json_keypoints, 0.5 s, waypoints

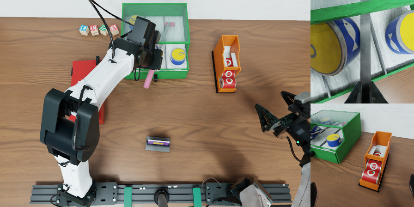R 268 -317 236, 86 42 -28, 44 -90 1, 94. L 461 25 126, 38 -36 -85, -26 -93 27, 10. Camera 72 39 785, 32 -2 -95, 0 -100 3
{"right": {"points": [164.7, -367.1, 269.3, 243.6, -265.8, 235.7, 293.3, -368.1, 236.5]}, "left": {"points": [415.3, 67.8, 228.2, 457.0, 11.4, 129.8, 464.6, 38.8, 121.7]}}

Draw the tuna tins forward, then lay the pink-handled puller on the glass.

{"right": {"points": [165.7, -367.6, 269.2, 244.2, -266.1, 235.4, 294.3, -367.8, 236.5]}, "left": {"points": [418.7, 72.5, 237.1, 468.7, 26.4, 137.8, 473.5, 45.4, 133.4]}}
